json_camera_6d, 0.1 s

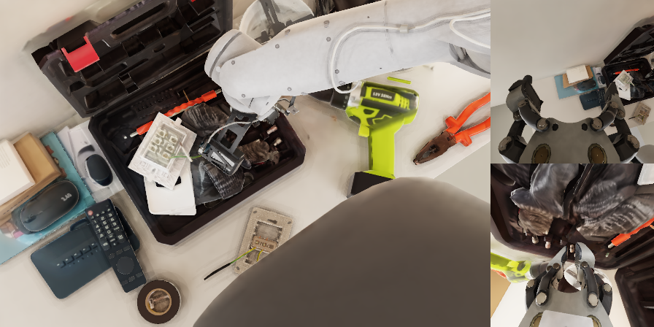R 15 -92 1001, 4 13 99, -80 -59 11, 14. L -423 84 665, -25 -65 71, 95 -31 4, 121. Camera 1012, 0 -19 -98
{"right": {"position": [0.015, -0.092, 1.001], "rotation": [-0.595, 0.800, -0.077, -0.802, -0.587, 0.108], "gripper": 0.014}, "left": {"position": [-0.423, 0.084, 0.665], "rotation": [-0.194, -0.689, -0.698, 0.949, -0.312, 0.045], "gripper": 0.121}}

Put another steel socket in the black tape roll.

{"right": {"position": [0.015, -0.092, 1.003], "rotation": [-0.595, 0.799, -0.080, -0.802, -0.586, 0.116], "gripper": 0.000}, "left": {"position": [-0.423, 0.084, 0.665], "rotation": [-0.194, -0.689, -0.698, 0.949, -0.312, 0.045], "gripper": 0.121}}
